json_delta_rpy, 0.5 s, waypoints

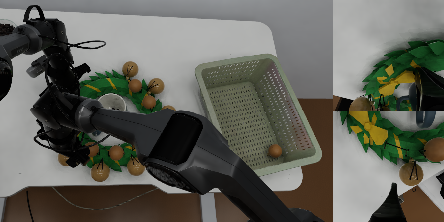R 239 142 100, 0 9 -100, -67 -74 -7, 68. L 402 139 45, -19 -22 -96, 65 -76 4, 0. Camera 5 0 850, 41 -13 -90, -5 -99 12

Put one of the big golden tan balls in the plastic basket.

{"right": {"position": {"x": -1.0, "y": 3.1, "z": -59.3}, "rotation": {"roll": 0.5, "pitch": -0.1, "yaw": -0.1}, "grip": 0.69}, "left": {"position": {"x": -9.5, "y": 5.8, "z": -16.2}, "rotation": {"roll": 0.7, "pitch": 1.0, "yaw": -0.5}}}
